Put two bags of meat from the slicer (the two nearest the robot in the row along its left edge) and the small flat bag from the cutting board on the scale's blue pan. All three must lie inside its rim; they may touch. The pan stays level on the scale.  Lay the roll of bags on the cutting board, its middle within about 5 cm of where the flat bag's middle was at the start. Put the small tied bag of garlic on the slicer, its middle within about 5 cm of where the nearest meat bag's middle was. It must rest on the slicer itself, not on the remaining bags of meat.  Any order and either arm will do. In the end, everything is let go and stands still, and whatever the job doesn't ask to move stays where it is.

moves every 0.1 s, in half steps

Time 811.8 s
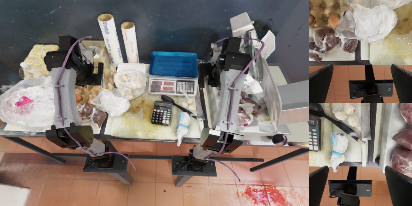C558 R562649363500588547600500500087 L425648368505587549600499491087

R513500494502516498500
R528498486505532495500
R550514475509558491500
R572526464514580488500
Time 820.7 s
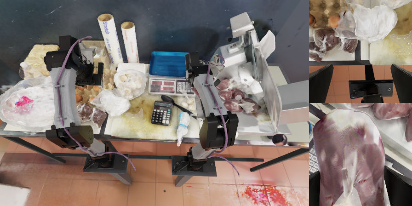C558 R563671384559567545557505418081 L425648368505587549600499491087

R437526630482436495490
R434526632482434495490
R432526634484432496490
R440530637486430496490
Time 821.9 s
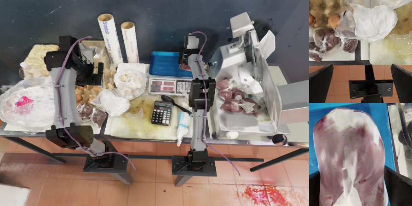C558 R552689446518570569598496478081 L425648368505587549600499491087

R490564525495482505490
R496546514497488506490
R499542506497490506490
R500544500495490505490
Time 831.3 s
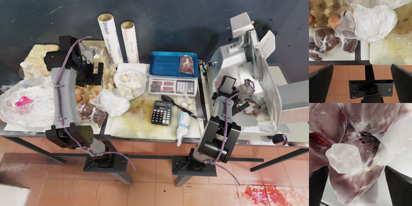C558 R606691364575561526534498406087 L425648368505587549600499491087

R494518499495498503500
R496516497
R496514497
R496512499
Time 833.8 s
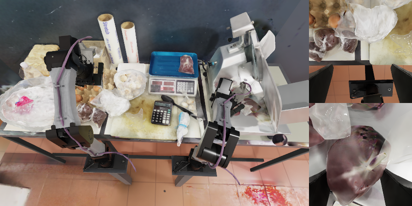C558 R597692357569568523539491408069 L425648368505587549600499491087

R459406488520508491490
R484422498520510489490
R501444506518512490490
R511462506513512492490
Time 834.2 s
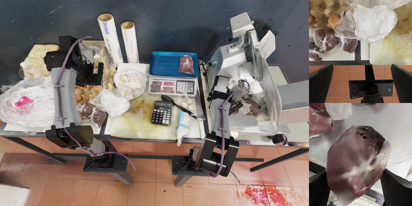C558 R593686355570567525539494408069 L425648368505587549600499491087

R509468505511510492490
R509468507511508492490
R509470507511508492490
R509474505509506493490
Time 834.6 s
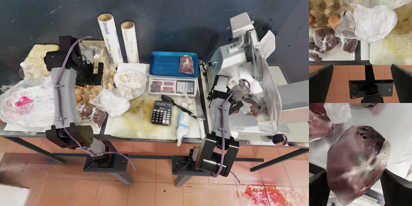C558 R593684356572565525536495407069 L425648368505587549600499491087

R506480503507504495490
R504486503505502497490
R502492502
hold
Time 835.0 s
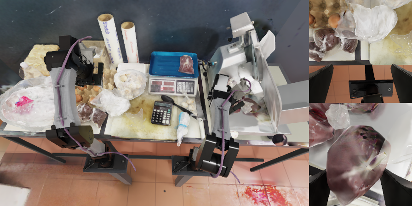C558 R594682356574563525535496406069 L425648368505587549600499491087

hold
hold
R476486511500492500490
R452472521502484500490
R420454539502472498490
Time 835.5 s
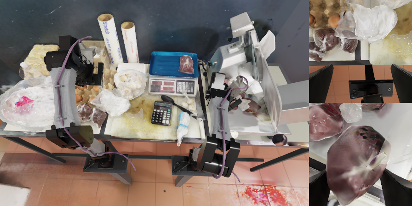C558 R591680358572563528539496408069 L425648368505587549600499491087

R400444548504466499490
R387456566504464499490
R387474579504464499490
R390502591498464498490
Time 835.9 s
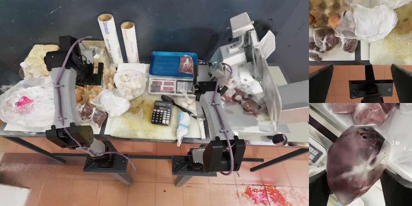C558 R569669371563560550562501422069 L425648368505587549600499491087

R389520595494462497490
R388522601495462495490
R387520599495458495490
R387522599493456493490
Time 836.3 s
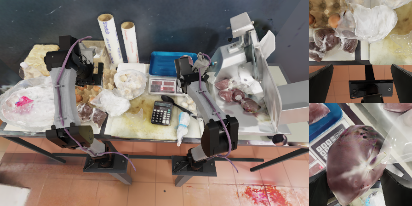C558 R549670389551557564577503436069 L425648368505587549600499491087

R385524598491454493490
R380526600491452493490
R378528599491450493490
R376530599491448493490
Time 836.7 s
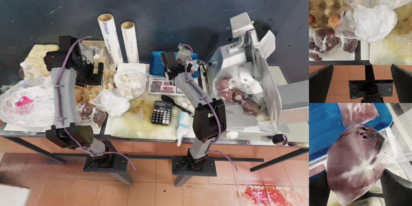C558 R530670407536555576589503455069 L425648368505587549600499491087

R374530601491446493490
R383536606491446491490
R393540610491444491490
R422554622491444491490
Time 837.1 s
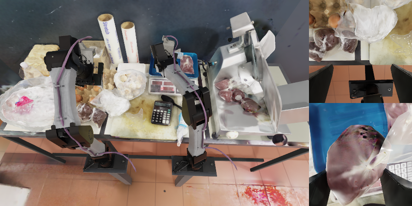C558 R512672426518553583597501478069 L425648368505587549600499491087

R442566631493442491490
R463582630491446493490
R484594623489450492490
R488602593487462494490
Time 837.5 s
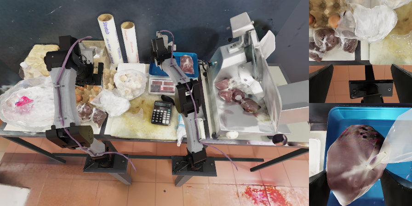C558 R507681448502553585600499498069 L425648368505587549600499491087

R487606563486470496490
R483596532488478496490
R485582518490482499490
R490562513494486501490
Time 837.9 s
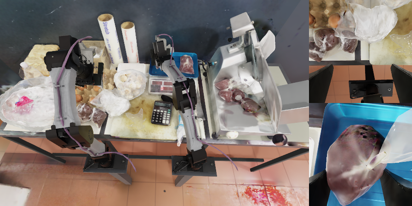C558 R505692454497556583600497505069 L425648368505587549600499491087

R495554507494488501490
R499550504492490499490
R502554498490492499490
R502554498490492499514
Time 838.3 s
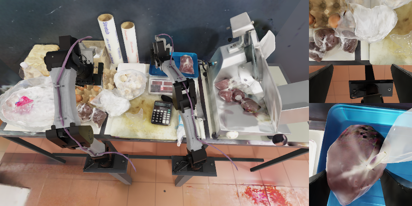C558 R505691455496554584600498506069 L425648368505587549600499491087

R502554498488492498512
R503556496488492498510
R503556496488492498500
R503556494488492498500
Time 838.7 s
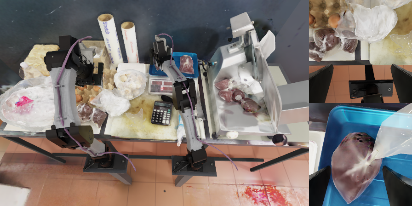C558 R505691455495554584600498507080 L425648368505587549600499491087

R503554494488494498500
R503550492488496496500
R501536492492498497500
R501520494
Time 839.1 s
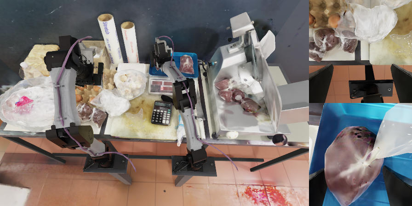C558 R505696455494557582600498509080 L425648368505587549600499491087

R499512494
R499512494
R499510494
R499510494
R499510494
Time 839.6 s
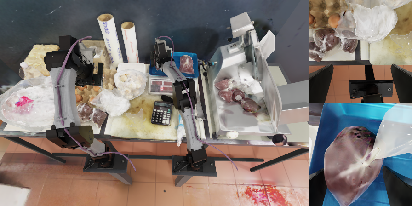C558 R505696456494556582600498509080 L425648368505587549600499491087

R499510494
R499510494
R501510494
R501510496
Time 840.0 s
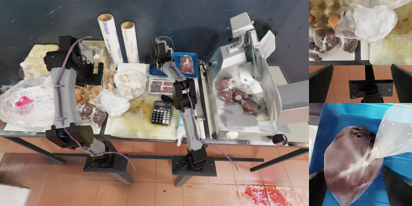C558 R506696455494556582600498509080 L425648368505587549600499491087

R501508496
R501508496
R500506498
R500506498
R500506498
R500504498
R500504498
R500504498
R500504500
R500504500
R500504500
hold
R500504500
hold
R501466492
R500428484
R501396464
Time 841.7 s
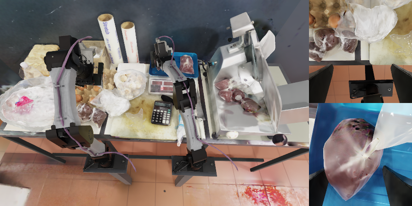C558 R507697452495562578600497509080 L425648368505587549600499491087

R499366453510498503500
R496350429520492501500
R490330416530484500500
R483320396543464494486
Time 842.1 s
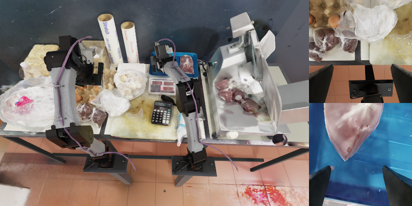C558 R508693436494568573598492515077 L425648368505587549600499491087

R479320384550446489486
R477340367551430481481
R472360362550422475488
R466382362551418471484
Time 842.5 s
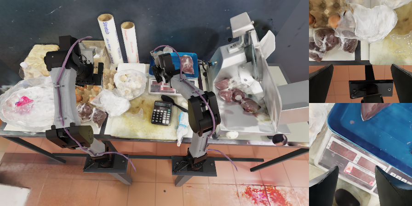C558 R507682411476560576586477545053 L425648368505587549600499491087

R461392363551414471490
R455422366553414471492
R448450371555412472500
R440478370553412471500
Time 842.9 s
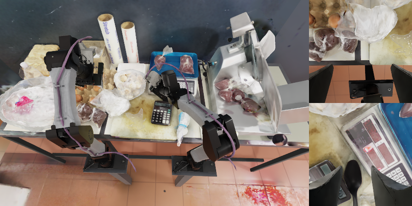C558 R503682389456557570558459570044 L425648368505587549600499491087

R438492372551414471500
R437490376550414475500
R437486378552416477500
R436488382552416479500
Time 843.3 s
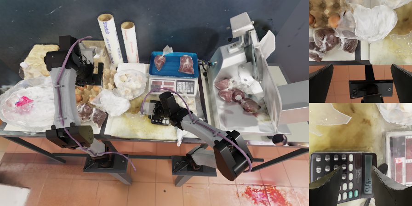C558 R495696360437561548504441581044 L425648368505587549600499491087

R438496382549418481500
R447496405544432486500
R454492427540444492500
R464468468532468503500
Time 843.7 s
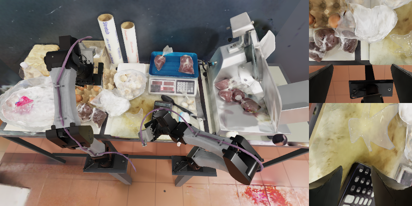C558 R490706341432567530467435569044 L425648368505587549600499491087

R471448502527486512500
R475432521522498517500
R472432522517500519500
R472432522517502521500
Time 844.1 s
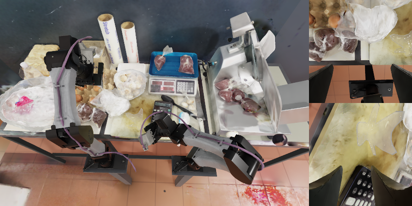C558 R489707339432567528460433563044 L425648368505587549600499491087

R473432520515502520500
R477440519514502518500
R482454514508502513500
R486464512505502509500
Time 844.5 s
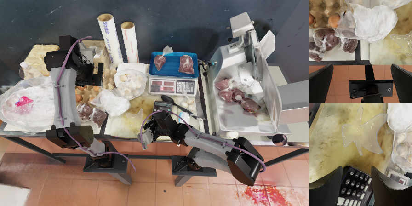C558 R487702341428562532464428560044 L425648368505587549600499491087

R491478507503502507500
R495490503
hold
hold
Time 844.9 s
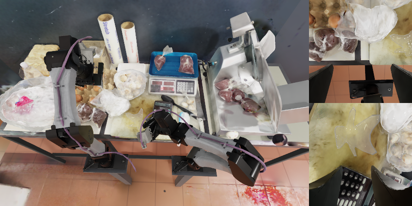C558 R486699342427559533467426558044 L425648368505587549600499491087

hold
R501520506513488492500
R502538512530476486500
R508572513544462474500
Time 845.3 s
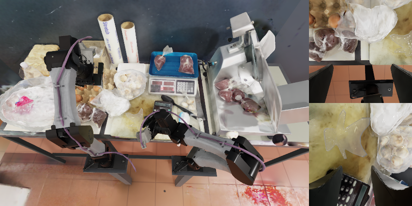C558 R483698344424554536466419548044 L425648368505587549600499491087

R521610509552456463500
R516606504539462465500
R508592497524470471500
R494566497511480479500
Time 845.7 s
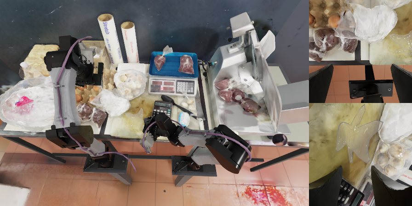C558 R483708347424555536452416525044 L425648368505587549600499491087

R490552497504488484500
R484540500500492488500
R475524506499494492500
R472512512
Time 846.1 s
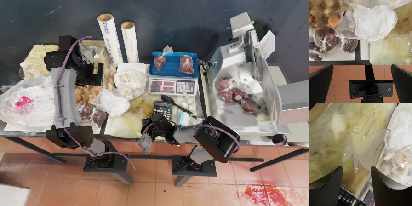C558 R479713348426558533447419523044 L425648368505587549600499491087

R474510510
R487510504
R496512501
R500512500
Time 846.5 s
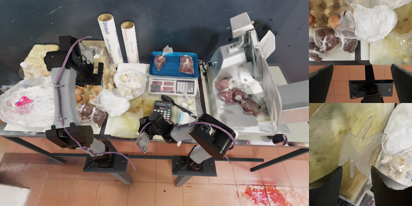C558 R476713349426558533446419522044 L425648368505587549600499491087

R502512498
R502510498
R502510498
R502510498
R502508498
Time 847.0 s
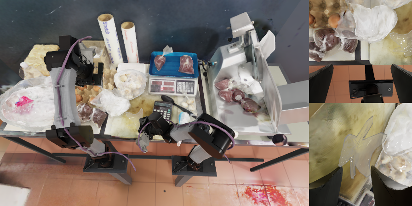C558 R476713349426558533446419522044 L425648368505587549600499491087

R502508498
R502508498
R503508496
R505508497
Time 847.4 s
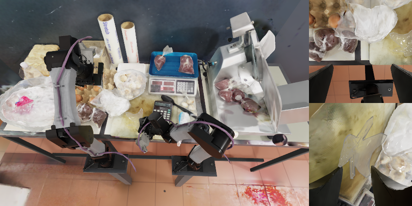C558 R476714350426558533445419521043 L425648368505587549600499491087

R505508497
R505508497
R503506496
R505506497
R505506497498502500460
R503506496498502500460
R502502498500502500478
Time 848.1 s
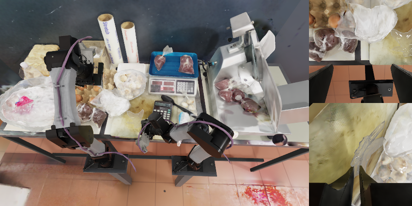C558 R476714349426559533445419521008 L425648368505587549600499491087

R502500498500502500493
R502500498500502502493
R504500499498500502493
R504488499
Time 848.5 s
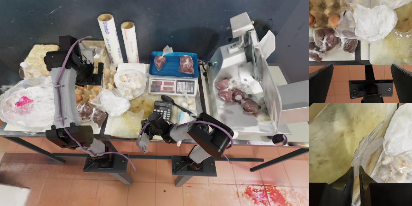C558 R476714349427559533445419521008 L425648368505587549600499491087

R502474500
R499438506
R491404517
R482384526507500509493
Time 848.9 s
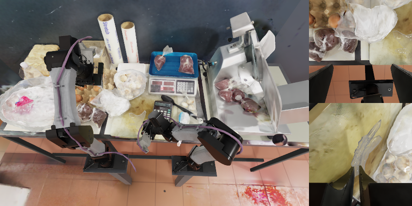C558 R479710348431565530440424526007 L425648368505587549600499491087

R475370535512498516494
R478400529510498514494
R482430524510498512494
R484452516509496509494
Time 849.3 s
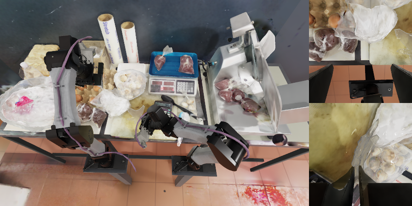C558 R477701350429563532442422525006 L425648368505587549600499491087

R486460514507496509495
R486458514509496509495
R486458514509498509500
R488464510507498507500
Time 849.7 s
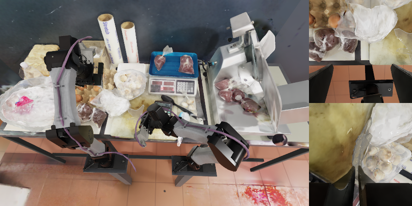C558 R477699351428562532443421524005 L425648368505587549600499491087

R493474507505498505500
R497486504
hold
hold
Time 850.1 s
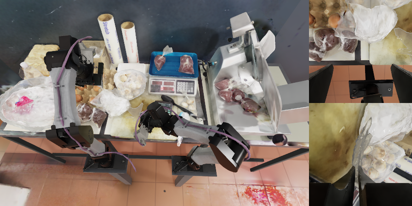C558 R476696352426559533445419522005 L425648368505587549600499491087

hold
hold
R519486523500516500496
R536474544500532500496
R565456580502562502496
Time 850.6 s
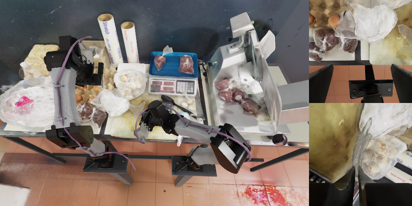C558 R479693355429560538446420526005 L425648368505587549600499491087

R588446604502584502496
R608442621500600502496
R619440627500606502496
R616446630500610500496
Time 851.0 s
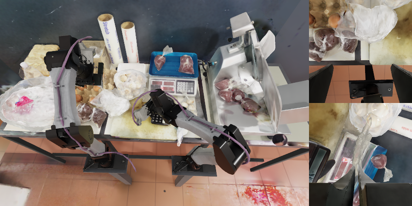C558 R493682374453559566463419546005 L425648368505587549600499491087

R614458630498610500496
R591474639500612500496
R571484648502612500496
R550498653504612501496
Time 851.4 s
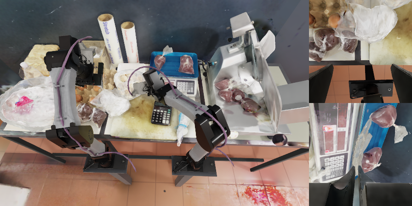C558 R503676395488561578486421559005 L425648368505587549600499491087

R542502654506614501496
R537510645510604501496
R535518636518592505496
R537542606518566503496
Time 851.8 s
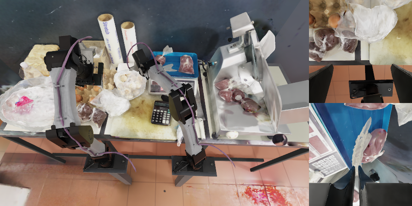C558 R507677423531563572517422561005 L425648368505587549600499491087

R536564584518544503496
R531570549508524499496
R522568531505514497496
R512556518503510496496
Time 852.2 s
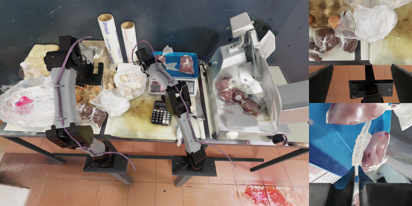C558 R511684433538559571526419553005 L425648368505587549600499491087

R509554507499508494496
R508556501497506492496
R510554499495506491496
R511552496493506491527
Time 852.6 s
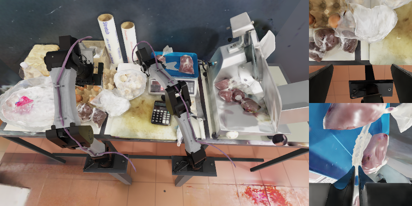C558 R511684434538558572527418551008 L425648368505587549600499491087

R509548493493506491527
R509548493493506491519
R509548493493506491500
R507544495493506493500
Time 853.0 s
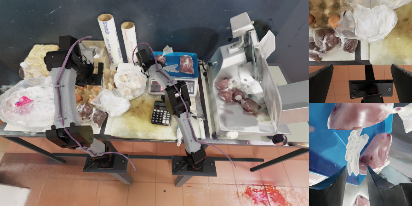C558 R512688434540558571525419553030 L425648368505587549600499491087

R505530497497504495500
R502510498
R500496498
R500492500
